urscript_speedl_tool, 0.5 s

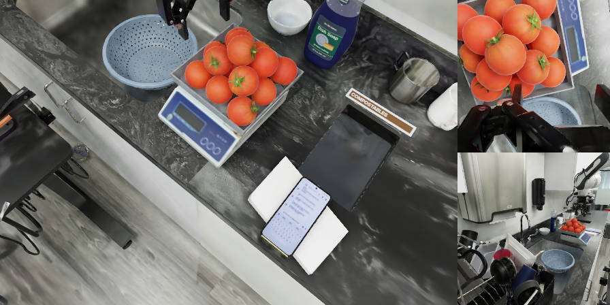R -16 420 426, 6 100 -5, -83 2 -56, 78. Camera 672, 5 91 41, 100 -6 0

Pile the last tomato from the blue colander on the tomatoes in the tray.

speedl(in_tool([-0.008, 0.016, -0.007, 0.00, 0.00, 0.00]), a=5)
rq_move(30)
